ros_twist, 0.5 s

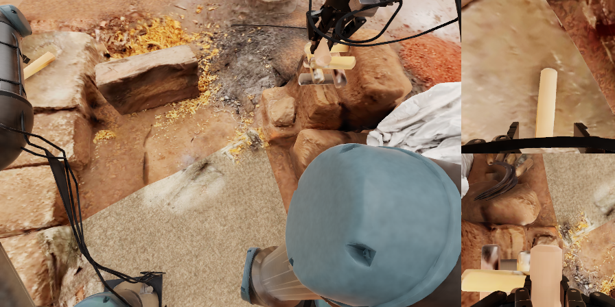R 563 -302 470, 4 0 -100, 6 100 0, 34. L 852 684 249, 40 2 -91, 54 80 26, 67. Camera 83 2 841, 45 -9 -89, -10 -99 5

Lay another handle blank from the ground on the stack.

right_twist: {linear: {x: 0.049, y: -0.103, z: 0.000}, angular: {x: 0.01, y: -0.01, z: -0.01}}
right_gripper: {position: 0.001}
left_twist: {linear: {x: 0.000, y: 0.000, z: 0.000}, angular: {x: 0.00, y: 0.00, z: 0.00}}
left_gripper: {position: 0.067}
